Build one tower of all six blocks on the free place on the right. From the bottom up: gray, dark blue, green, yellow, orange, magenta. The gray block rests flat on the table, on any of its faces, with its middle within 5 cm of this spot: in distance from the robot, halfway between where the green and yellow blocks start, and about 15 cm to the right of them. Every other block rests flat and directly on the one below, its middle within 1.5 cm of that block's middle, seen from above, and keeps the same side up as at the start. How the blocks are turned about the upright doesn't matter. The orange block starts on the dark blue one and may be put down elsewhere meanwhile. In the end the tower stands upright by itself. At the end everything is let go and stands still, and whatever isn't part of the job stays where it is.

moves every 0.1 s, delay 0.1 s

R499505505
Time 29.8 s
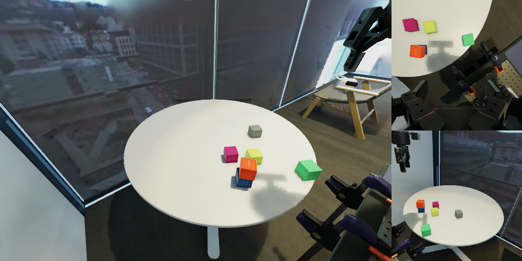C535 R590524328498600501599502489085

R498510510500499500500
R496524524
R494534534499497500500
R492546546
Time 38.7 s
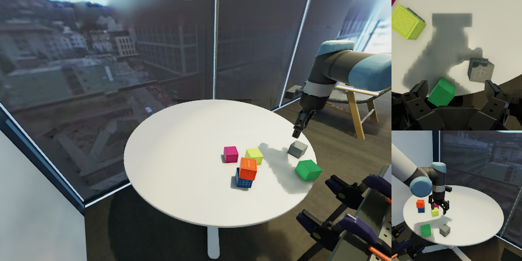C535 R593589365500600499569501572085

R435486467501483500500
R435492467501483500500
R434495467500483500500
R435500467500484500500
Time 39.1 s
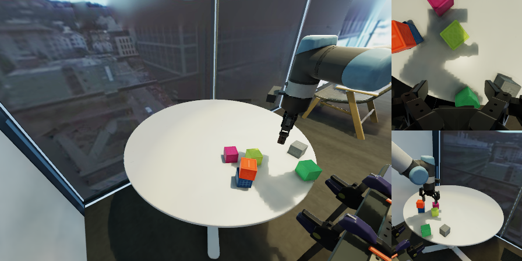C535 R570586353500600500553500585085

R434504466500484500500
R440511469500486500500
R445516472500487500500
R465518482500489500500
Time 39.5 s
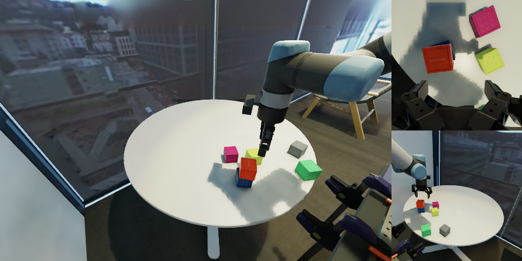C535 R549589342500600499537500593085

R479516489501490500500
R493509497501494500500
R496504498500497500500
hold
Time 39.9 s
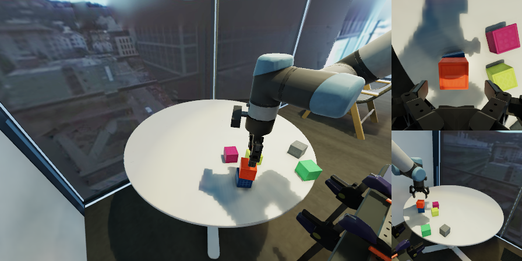C535 R544593340500600500528500596085

hold
hold
hold
R499509499
R498518498
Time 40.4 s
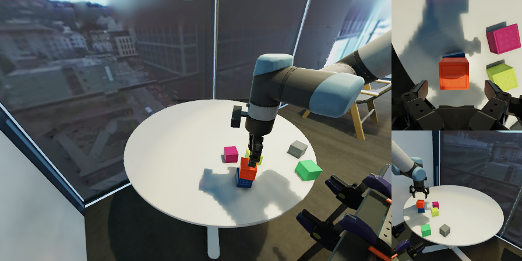C535 R543593340500600500528500596085

R498529498
R499533498
R500530498
R500523498
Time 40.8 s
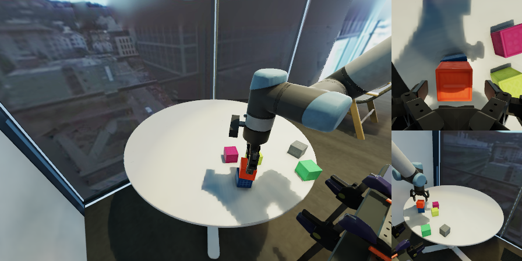C535 R543604339500600500528500596085

R500513498
R500509498
R500504498
R500502498
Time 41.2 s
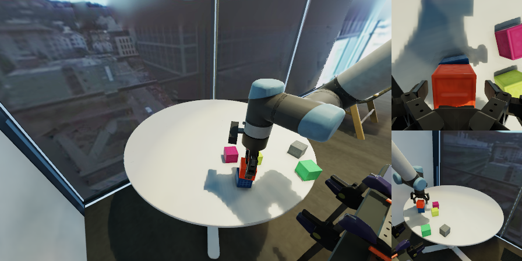C535 R543608339500600500528500596085

R500500498500500500460
R500499498500500500460
R500499499500500500460
R500499499500500500460
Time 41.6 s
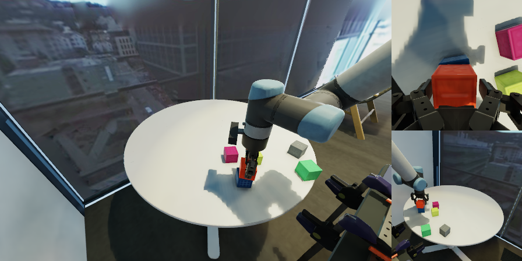C535 R543608339500600500528500596052

R500499499500500500460
R500499499500500500460
R500493499500500500460
R500487499500500500460
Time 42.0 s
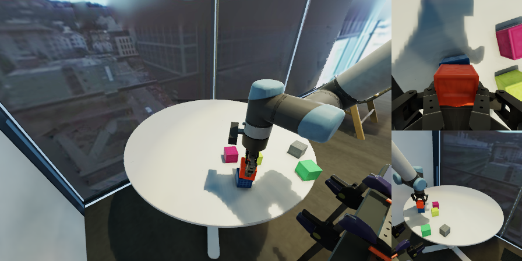C535 R543608339500600500528500596042

R507479500500500500460
R514476502
R534481504501505500490
R548490504501511500490
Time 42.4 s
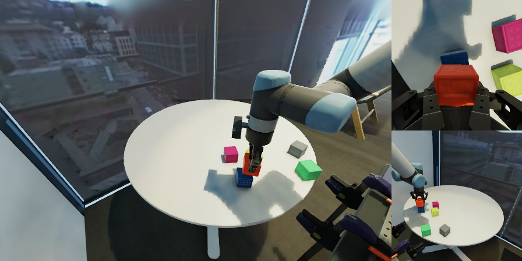C535 R548600339500600500529500596042

R559508505500522500490
R559519505500528501490
R548530505500534501490
R538534504500535500490
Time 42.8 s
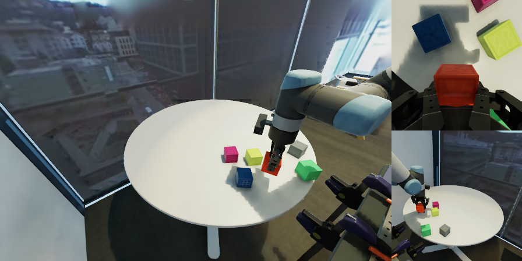C535 R568605340500600500557500582042

R521529503500532500490
R514522501500528500490
R505510500500516500490
R503505500500508500490
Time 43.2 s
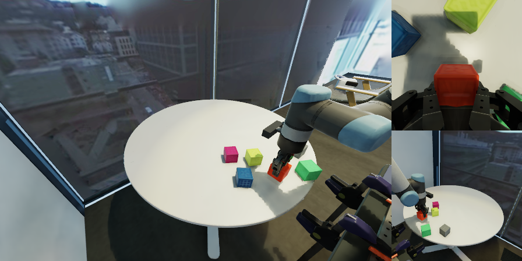C535 R574614341500600500582500557042

hold
hold
hold
hold
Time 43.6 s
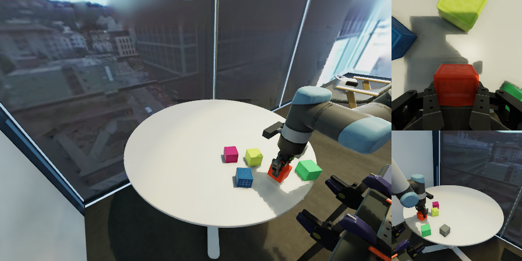C535 R574614341500600500582500557042

R501508501
R500515500
R500518500
R500515499
R500510499
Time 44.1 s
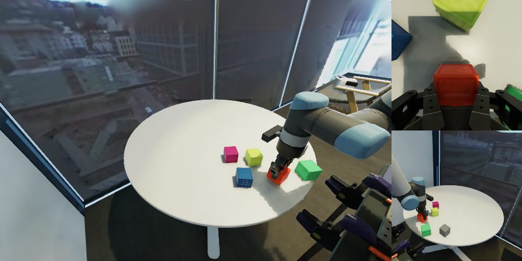C535 R574619341500600500582500557042

R500507499
R500503500
hold
R500500500500500500540
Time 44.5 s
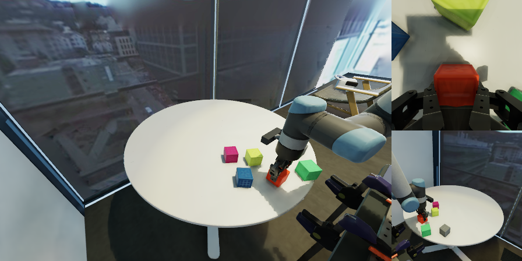C535 R574621341500600500582500557042

R500500500500500500540
R500500500500500500540
R500500500500500500536
R500492500500500500522
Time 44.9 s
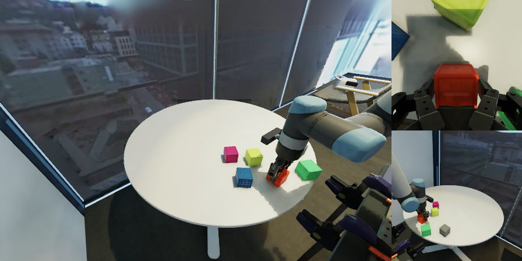C535 R574621341500600500582500557076

R500485500500500500509
R499466500
R497453501
R483448501500510500500
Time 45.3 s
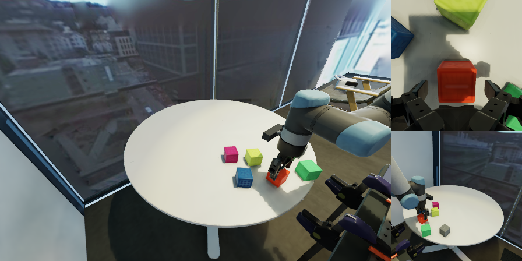C535 R574611340500600500582500557085

R469454500500518500500
R448472499500528500500
R436485499501530500500
R433505498501533500500
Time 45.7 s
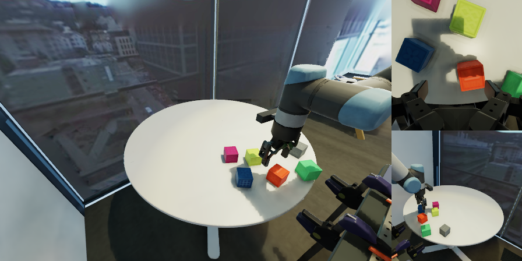C535 R559600340500600499595500531085

R439514497500532500500
R461520498500529500500
R476517499500525500500
R492510500500514500500
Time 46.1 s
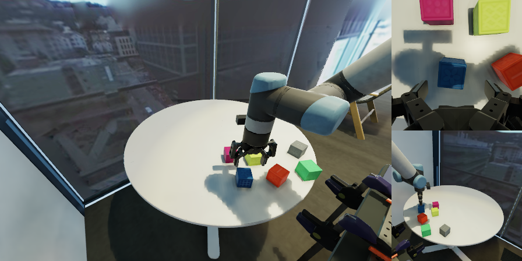C535 R543605340500600500600500494085

R495504500500506500500
hold
hold
hold
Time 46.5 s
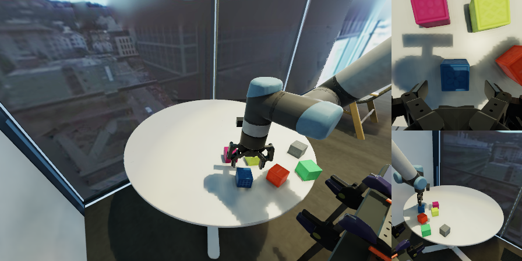C535 R542606340500600500599500488085

hold
R499509500
R499518499
R499530499
R499534499
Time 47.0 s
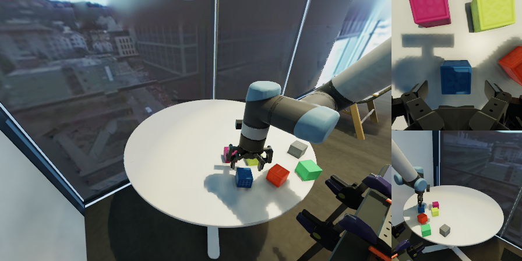C535 R541611340500600500599500488085

R500530499
R501522498
R501513498
R501510498
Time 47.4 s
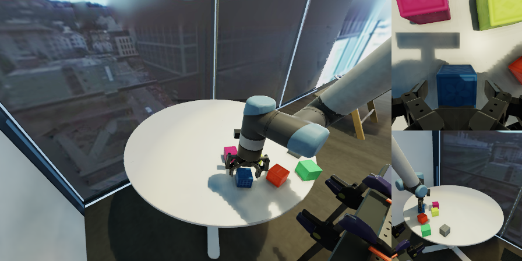C535 R541620340500600500599500488085

R500504499
R500502499
R500499499500499500460
R501499499500499500460
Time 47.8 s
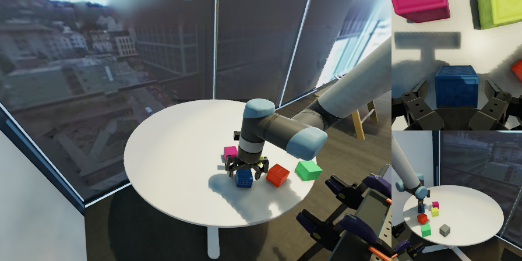C535 R541621340500600500599500489084

R501499499500500500460
R500499499500500500460
R500499499500500500460
R500499499500500500460
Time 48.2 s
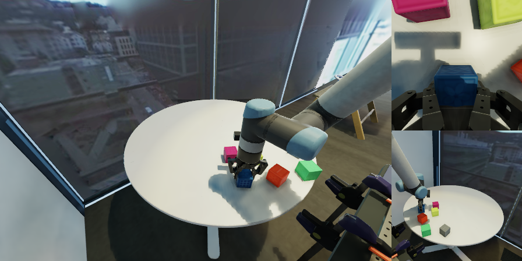C535 R541621340500600500599500489041

R501491500500500500460
R501483500500500500460
R505463503500499500460
R510449505
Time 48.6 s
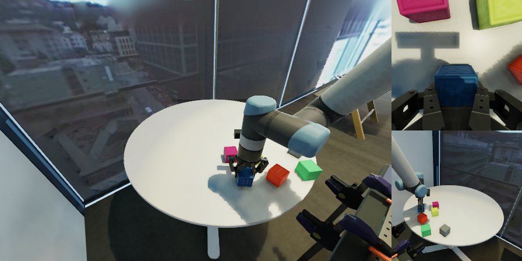C535 R542616339500600499599500489041

R526440514500495500490
R538443521501491500490
R554455530501486500490
R560466532501485501490
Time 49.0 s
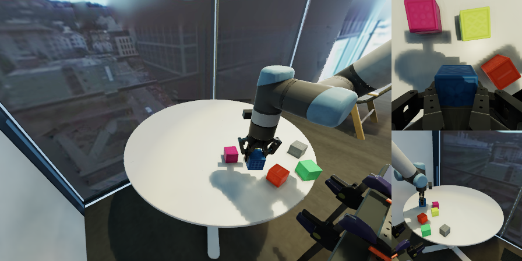C535 R553596346500600500600500499041

R567481535500483500490
R567488535500482500490
R568497535500481500490
R569502534500481500490
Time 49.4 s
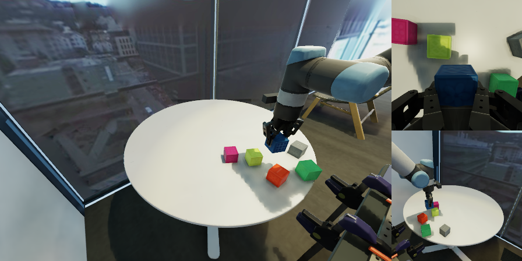C535 R577591358500600500598500521041

R568509534500481500490
R568512535500481500490
R562518532500483500490
R558521529500484500490
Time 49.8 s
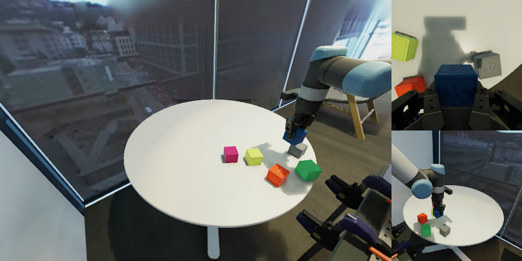C535 R601595370500600500590500544041

R541519520500487500490
R528515514500488500490
R511507506500493500490
R505503504500497500490
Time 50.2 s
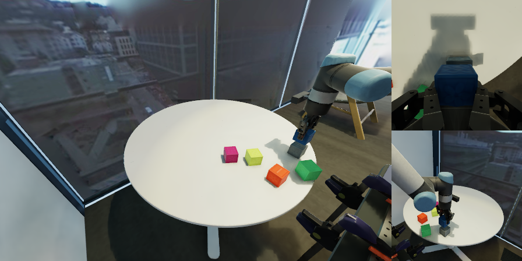C535 R612601376500600500582500557041

R502500502
R501500502
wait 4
R500507500
R500514500
R500517500
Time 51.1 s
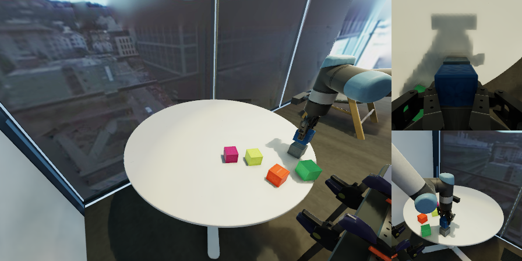C535 R613603376500600500582500557041

R499515499
R499511498
R500508498
R500504498
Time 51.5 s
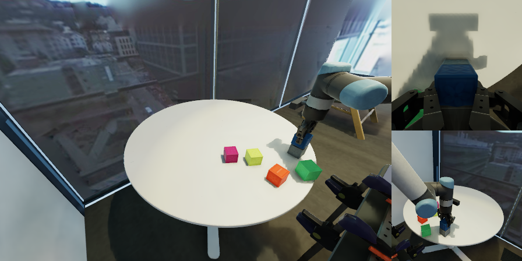C535 R613607376500600500582500557041

R500502498
R499501498500500500540
R499501498500500500540
R500500499500500500540
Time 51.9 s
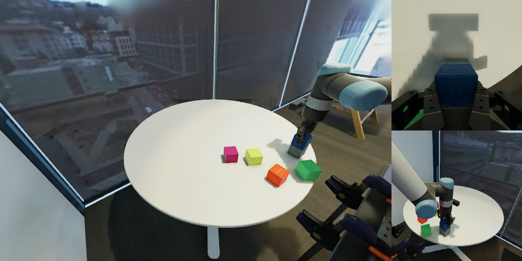C535 R613607376500600500582500557047

R500500499499500500537
R500493500500500500524
R500487500500500500511
R500470501
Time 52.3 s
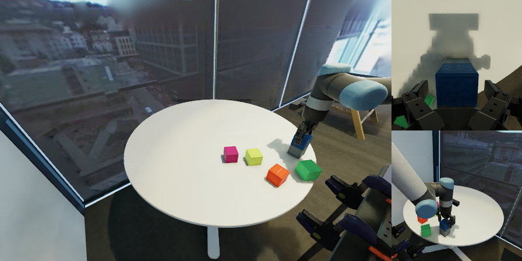C535 R613606376500600500582500557084

R500459500
R497454493501503500500
R495459484501507500500
R491477466500512500500
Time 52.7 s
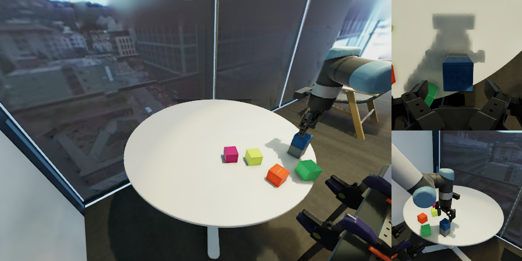C535 R612592373500600500584500554084

R488490454500515500500
R486512445500517500500
R485523445501518500500
R488534454501517500500
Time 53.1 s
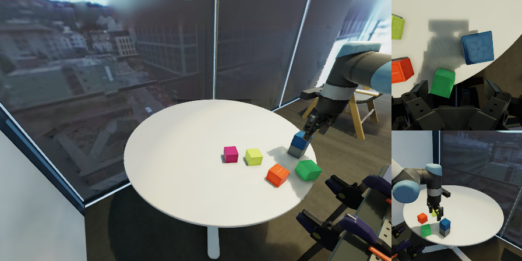C535 R608594355500600499593500536084

R490536463501517500500
R494529480500514500500
R496522489500513500500
R499510498500507500500
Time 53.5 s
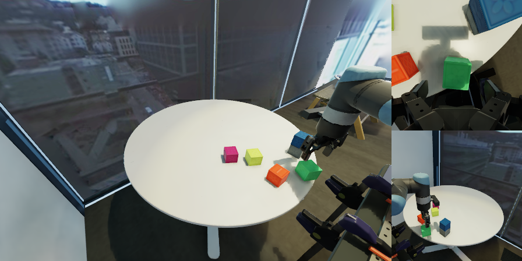C535 R605604346500600500598500518084

R499505498
hold
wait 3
R500509500
R500519500
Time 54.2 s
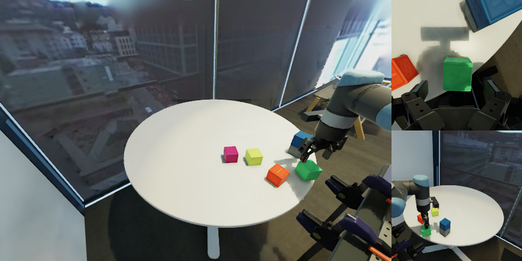C535 R605606345500600500599500515084

R501530500
R501534500
R500529499
R500523499
